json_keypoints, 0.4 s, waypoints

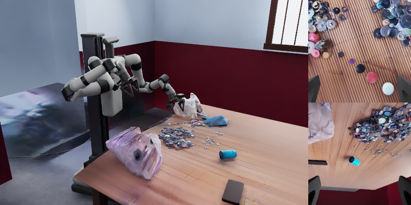R 279 -248 310, 56 0 -83, -2 100 -2, 89. L 458 93 87, 45 -32 -84, -58 -81 0, 89. Camera 909 -1657 811, -32 88 -34, 94 34 0
{"right": {"points": [211.3, -247.3, 409.6, 279.7, -302.3, 311.2, 277.6, -193.1, 309.4]}, "left": {"points": [404.0, 131.4, 187.4, 425.9, 48.9, 86.8, 489.4, 138.1, 87.1]}}

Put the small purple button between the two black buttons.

{"done": true}
